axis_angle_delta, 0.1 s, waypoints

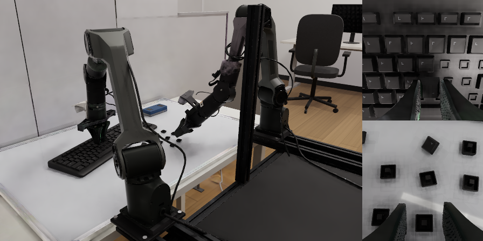R 233 -81 50, 66 24 -71, 34 -94 -1, 30. L 385 154 54, 3 2 -100, 27 -96 -1, 15. Camera -427 667 480, 61 -70 -36, -75 -66 0

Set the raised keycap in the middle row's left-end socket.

right position: 0.2 -0.1 0.2; rotation: -0.19 -0.98 0.10 0.7; gripper: 3.1
left position: 0.1 -0.1 -0.1; rotation: -0.83 -0.29 0.48 0.7; gripper: 0.0
